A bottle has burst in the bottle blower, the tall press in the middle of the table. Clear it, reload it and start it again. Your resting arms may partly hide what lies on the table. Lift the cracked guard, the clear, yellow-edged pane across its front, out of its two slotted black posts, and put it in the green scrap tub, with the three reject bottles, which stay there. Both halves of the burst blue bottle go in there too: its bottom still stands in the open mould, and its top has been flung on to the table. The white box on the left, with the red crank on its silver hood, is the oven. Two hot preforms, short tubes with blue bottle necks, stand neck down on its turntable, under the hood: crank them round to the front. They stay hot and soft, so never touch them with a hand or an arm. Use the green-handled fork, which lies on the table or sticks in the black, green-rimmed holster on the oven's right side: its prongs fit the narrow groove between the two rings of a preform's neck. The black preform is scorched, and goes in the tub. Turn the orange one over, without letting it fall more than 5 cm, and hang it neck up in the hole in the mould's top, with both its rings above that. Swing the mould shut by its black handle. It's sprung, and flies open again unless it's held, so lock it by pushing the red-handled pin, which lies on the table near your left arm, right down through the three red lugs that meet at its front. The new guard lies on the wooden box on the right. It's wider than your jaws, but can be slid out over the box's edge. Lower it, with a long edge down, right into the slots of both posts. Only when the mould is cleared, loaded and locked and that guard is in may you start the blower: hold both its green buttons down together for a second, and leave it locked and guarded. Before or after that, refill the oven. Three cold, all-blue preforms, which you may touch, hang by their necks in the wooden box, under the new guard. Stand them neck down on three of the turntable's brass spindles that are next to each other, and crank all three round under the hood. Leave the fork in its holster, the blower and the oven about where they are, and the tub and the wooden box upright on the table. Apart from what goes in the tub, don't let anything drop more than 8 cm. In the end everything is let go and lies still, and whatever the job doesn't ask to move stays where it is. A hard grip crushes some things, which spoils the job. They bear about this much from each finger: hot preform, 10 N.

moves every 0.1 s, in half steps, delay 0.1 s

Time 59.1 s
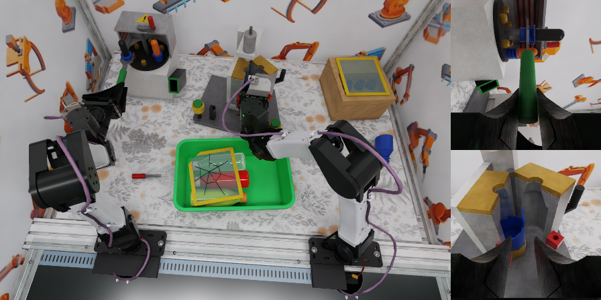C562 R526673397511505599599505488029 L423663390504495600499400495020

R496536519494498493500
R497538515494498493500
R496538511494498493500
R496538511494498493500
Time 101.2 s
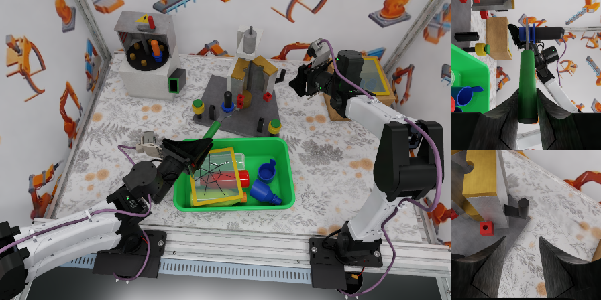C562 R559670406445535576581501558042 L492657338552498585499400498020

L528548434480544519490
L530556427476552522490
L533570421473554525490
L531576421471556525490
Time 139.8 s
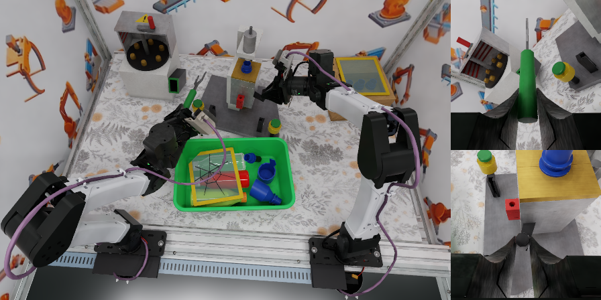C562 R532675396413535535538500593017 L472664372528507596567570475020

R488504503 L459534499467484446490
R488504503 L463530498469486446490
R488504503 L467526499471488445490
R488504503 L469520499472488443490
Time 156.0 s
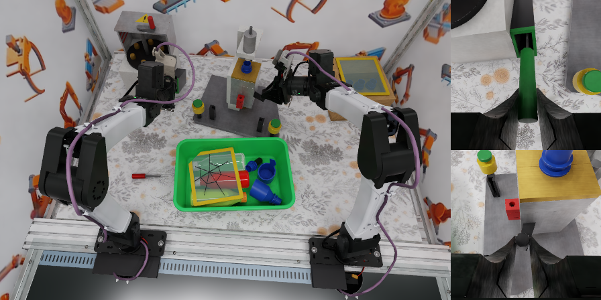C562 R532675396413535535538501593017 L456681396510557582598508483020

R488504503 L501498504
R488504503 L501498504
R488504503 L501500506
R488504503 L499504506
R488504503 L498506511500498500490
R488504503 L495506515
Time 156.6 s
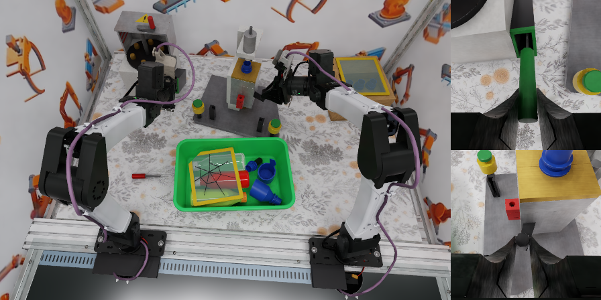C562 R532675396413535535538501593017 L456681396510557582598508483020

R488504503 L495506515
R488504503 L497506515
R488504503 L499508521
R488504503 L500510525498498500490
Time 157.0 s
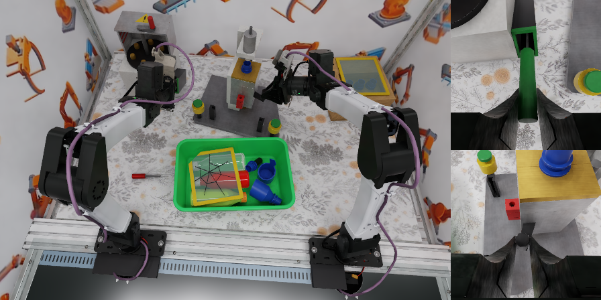C562 R532675396413535535538501593017 L455681396509557582598508483020

R488504503 L500512529
R488504503 L501514533
R488504503 L501514533
R488504503 L501514533496498501490
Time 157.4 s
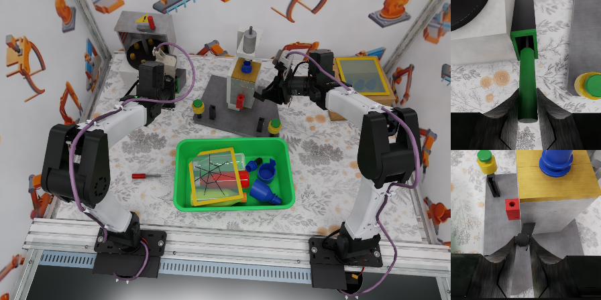C562 R532675396413535535538501593017 L455682397509557582598508483020

R488504503 L501510531
R488504503 L500506527
R488504503 L499504521
R488504503 L498502519
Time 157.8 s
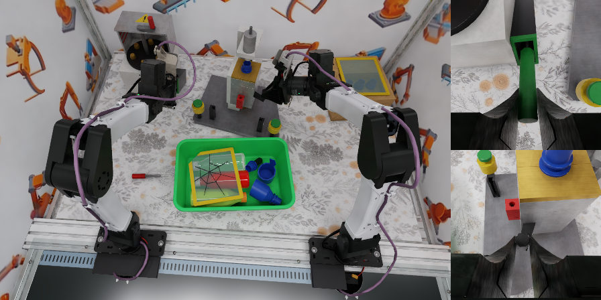C562 R532675396413535535538501593017 L456683400509557582598508484020

R488504503 L500504516
R488504503 L500504516
R488504503 L500504516
R488504503 L500504516
R488504503 L499504513
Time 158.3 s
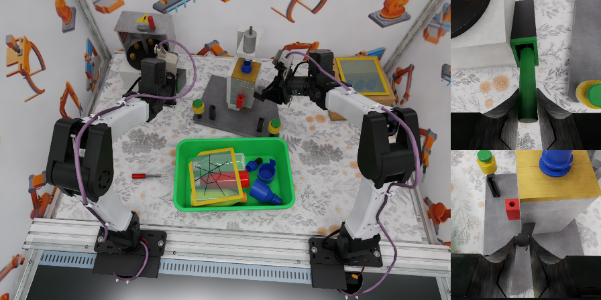C562 R532675396413535535538501593017 L456683401509557581598508484020

R488504503 L497504505
R488504503
R488504503
R488504503
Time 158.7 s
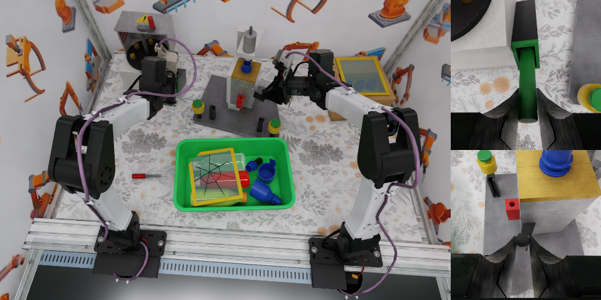C562 R532675396413535535538501593017 L456684402508558581598508484020

R488504503
R488504503
R488504503 L504500509503500497490
R488504503 L508500517507500494490
R488504503 L510506524509498488490
R488504503 L510508533510498483490
R488504503 L503514532509494484490
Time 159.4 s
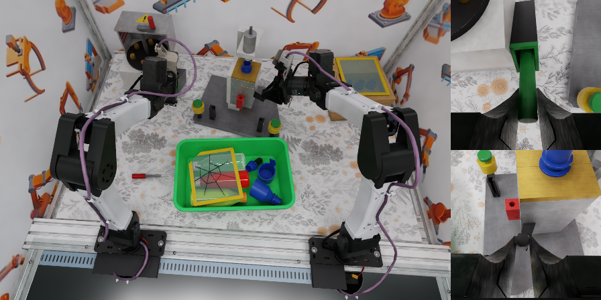C562 R532675396413535535538501593017 L456685403509558581599505485020

R488504503 L500516527505492487490
R488504503 L500508516504494491490
R488504503 L502502510504496493490
R488504503 L503500503503498495507
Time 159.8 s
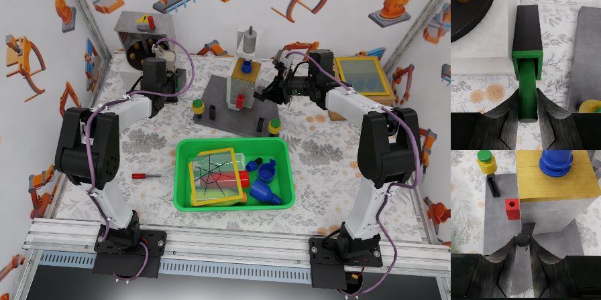C562 R532675396413535535538501593017 L456688406509556582599500489020

R488504503 L503500503
R488504503 L503500503
R488504503 L501500504
R488504503 L501500504
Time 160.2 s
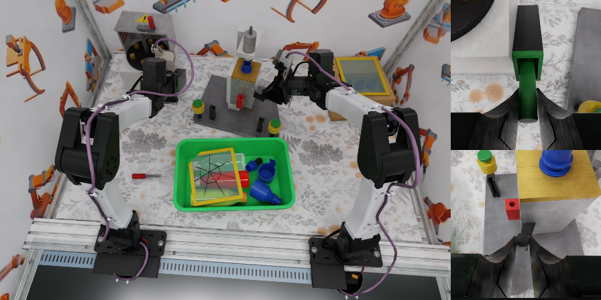C562 R532675396413535535538501593017 L456688406509556582599499490020

R488504503 L500500500502502500514
R488504503 L499500496500502500514
R488504503 L496496472498500500516
R488504503 L492492448495500503507
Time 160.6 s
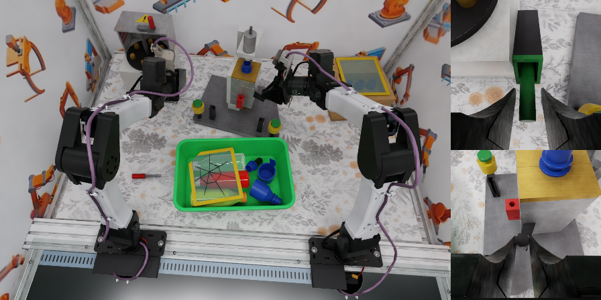C562 R532675396413535535538501593017 L456687407510555583599498490034

R488504503 L488480423493498504500
R488504503 L484464405493498504500
R488504503 L487466419493498504500
R488504503 L485484415486492501500
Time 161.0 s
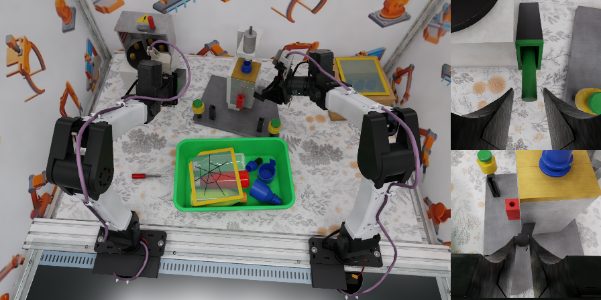C562 R532675396413535535538501593017 L455683401510554584599498490039

R488504503 L483508408477486499500
R488504503 L474532397468474495500
R488504503 L468536399463466490500
R488504503 L470538404462460486500
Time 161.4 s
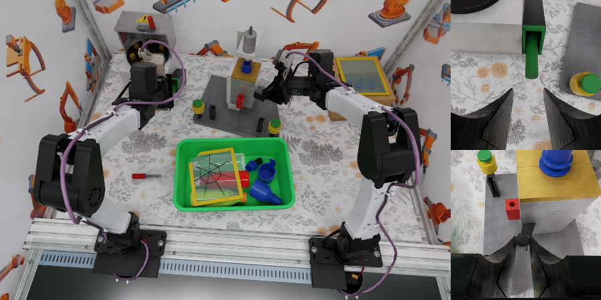C562 R532675396413535535538501593017 L453679393507556582600493496039

R488504503 L470544404459458483500
R488504503 L469542402459456483500
R488504503 L467538403461454482500
R488504503 L469532402463454480500
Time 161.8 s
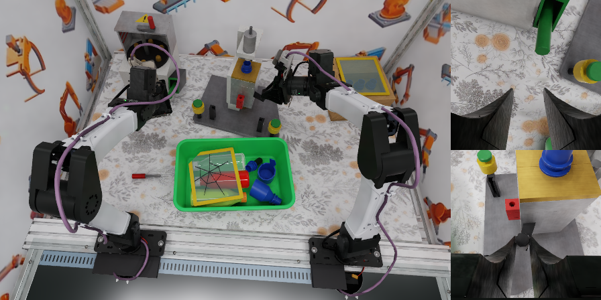C562 R532675396413535535538501593017 L451683384501567574597483515039

R488504503 L469528402462454478500
R488504503 L467528403460454478500
R488504503 L469528402460456478500
R488504503 L474526403460456478500
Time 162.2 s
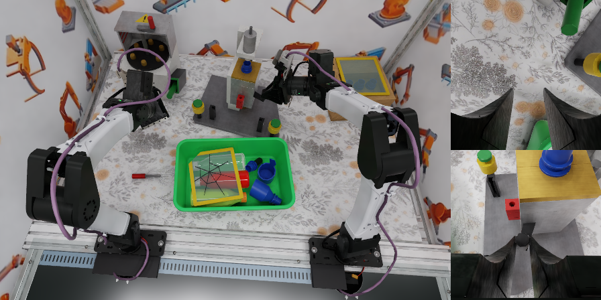C562 R532675396413535535538501593017 L448686375496577563589474538039

R488504503 L476520405462456478500
R488504503 L478518405462458476500
R488504503 L480516404462458476500
R488504503 L482516404461458474500
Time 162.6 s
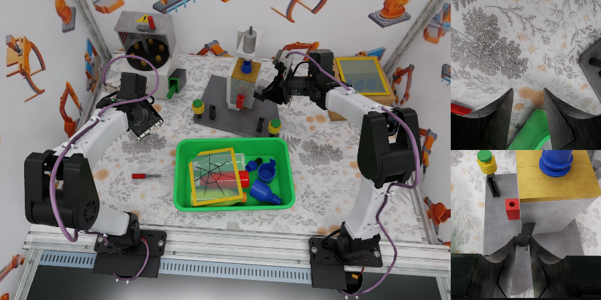C562 R532675396413535535538501593017 L443689366492587549573471562039

R488504503 L486514403461458474500
R488504503 L487514400461460474500
R488504503 L489516400461460474500
R488504503 L491516397459460473500
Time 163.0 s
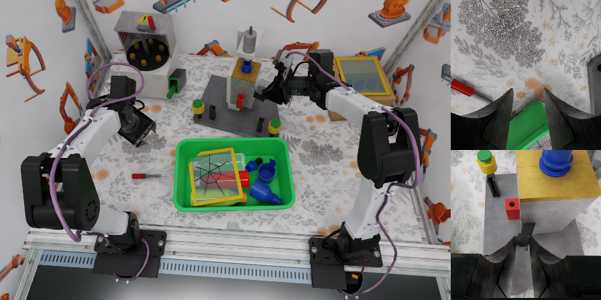C562 R532675396413535535538501593017 L440691360494592539556471577039

R488504503 L492520393457460473500
R488504503 L493522389456460471500
R488504503 L496524386454462472500
R488504503 L499526381452462470505
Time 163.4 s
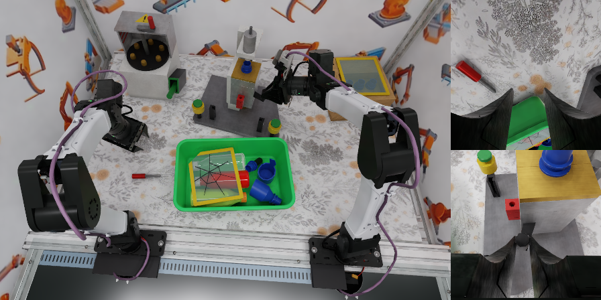C562 R532675396413535535538501593017 L436692355499596529534473590039

R488504503 L504522384454466470505
R488504503 L511518397459474475500
R488504503 L513516405462478478500
R488504503 L514514411465482481500
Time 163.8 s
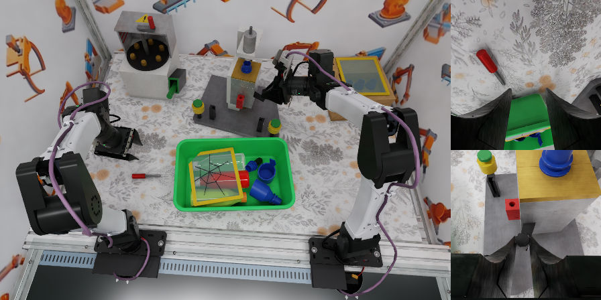C562 R532675396413535535538501593017 L433694348506598519513481597044

R488504503 L511516413465482483500
R488504503 L513516413465484483500
R488504503 L516514418468488485500
R488504503 L516514420468490485500
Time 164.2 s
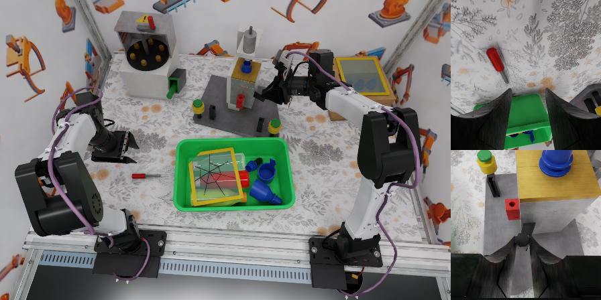C562 R532675396413535535538501593017 L431695345507598516504484599044

R488504503 L516514420470490484500
R488504503 L515514421468490485500
R488504503 L521514421470492486500
R488504503 L527512428471496488500
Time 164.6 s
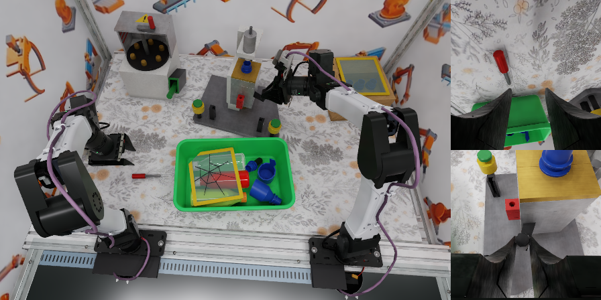C562 R532675396413535535538501593017 L428696343509599514498486599044

R488504503 L529510430473500488500
R488504503 L527508432473500488500
R488504503 L529508432473502488500
R488504503 L528508434473502488500
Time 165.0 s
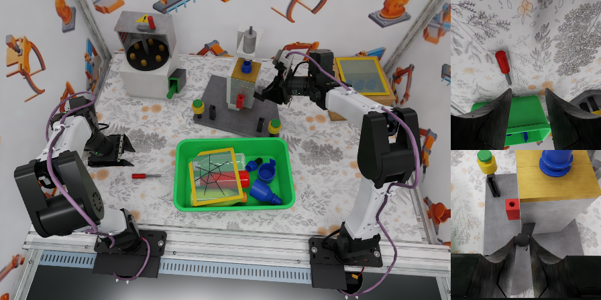C562 R532675396413535535538501593017 L429696343509599513497487599044

R488504503 L527506438475502489500
R488504503 L521502450479502490500
R488504503 L516500461484502493500
R488504503 L512496473489500496500
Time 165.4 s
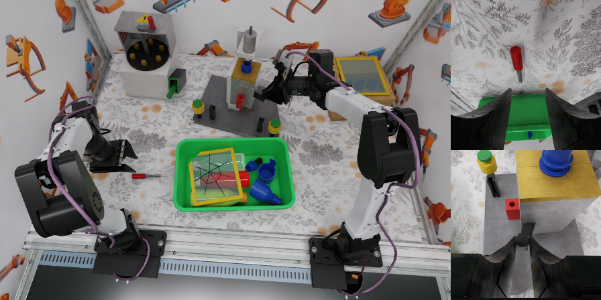C562 R532675396413535535538501593017 L431697337513599505496495600044

R488504503 L508498482493500497500
R488504503 L504498489
R488504503 L501498496
R488504503
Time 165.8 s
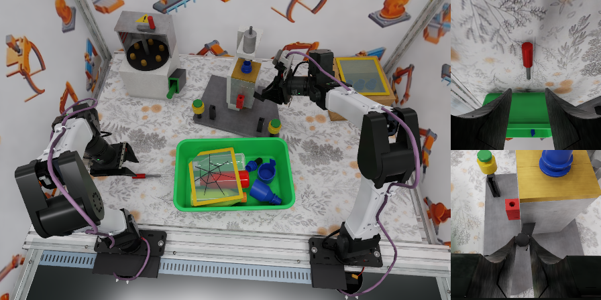C562 R532675396413535535538501593017 L432697334514599501496499600044

R488504503
R488504503
R488504503
R488504503
R488504503 L496510511505500503500
R488504503 L492520520509500504500
R488504503 L491540523511500504500
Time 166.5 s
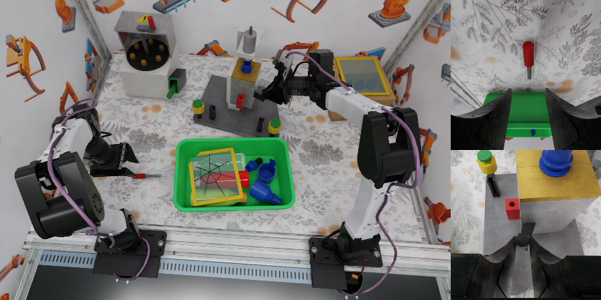C562 R532675396413535535538501593017 L432698334514599501496499600044

R488504503 L490552527511500504500
R488504503 L490544527511500504500
R488504503 L490544527507498503500
R488504503 L491542523507498503500
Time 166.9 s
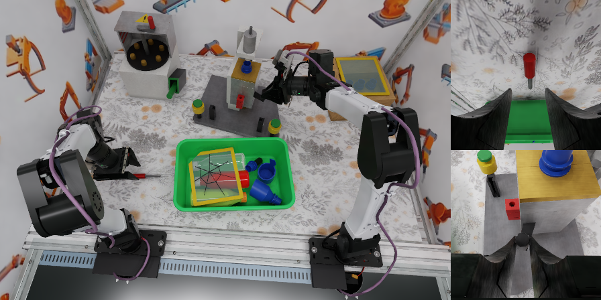C562 R532675396413535535538501593017 L432704334513599504496497600044

R488504503 L494542518
R488504503 L495538515502500501500
R488504503 L494532518
R488504503 L494530518502500501500
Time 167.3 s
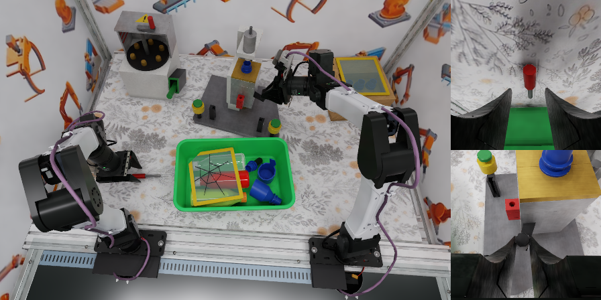C562 R532675396413535535538501593017 L432708334514599503496497600044

R488504503 L497530513
R488504503 L497524513
R488504503 L498524509500500500500
R488504503 L499524506498500499500
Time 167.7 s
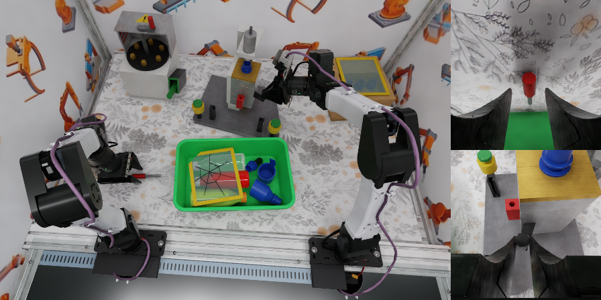C562 R532675396413535535538501593017 L432710334514599503496497600044

R488504503 L499522504
R488504503 L499518506
R488504503 L498512509
R488504503 L498512511
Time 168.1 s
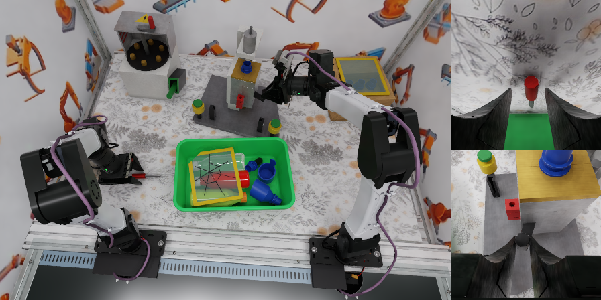C562 R532675396413535535538501593017 L432712333514599501496499600044

R488504503 L498512511
R488504503 L498512511
R488504503 L498510509
R488504503 L499506506
R488504503 L499504504
